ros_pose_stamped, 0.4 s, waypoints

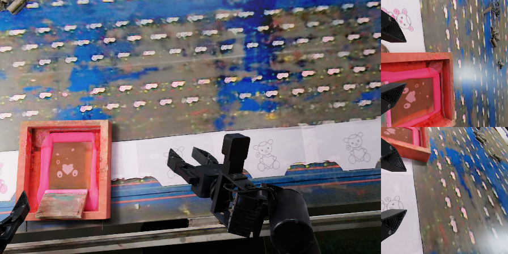R 322 45 121, 56 43 -71, 2 -86 -51, 61. L 266 472 113, 73 -12 -68, -16 -99 0, 65. Camera 218 37 994, 19 -2 -98, -11 -99 0
right_pose: {position: {x: 0.3216, y: 0.0452, z: 0.1211}, orientation: {x: -0.921, y: 0.068, z: -0.285, w: 0.256}}
right_gripper: {position: 0.0605}
left_pose: {position: {x: 0.2660, y: 0.4719, z: 0.1134}, orientation: {x: 0.913, y: -0.073, z: 0.401, w: 0.033}}
left_gripper: {position: 0.0654}

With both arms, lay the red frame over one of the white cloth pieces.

right_pose: {position: {x: 0.2871, y: 0.1994, z: 0.0895}, orientation: {x: -0.945, y: 0.078, z: -0.162, w: 0.275}}
right_gripper: {position: 0.0581}
left_pose: {position: {x: 0.2642, y: 0.4797, z: 0.0837}, orientation: {x: 0.922, y: -0.046, z: 0.385, w: 0.020}}
left_gripper: {position: 0.0517}
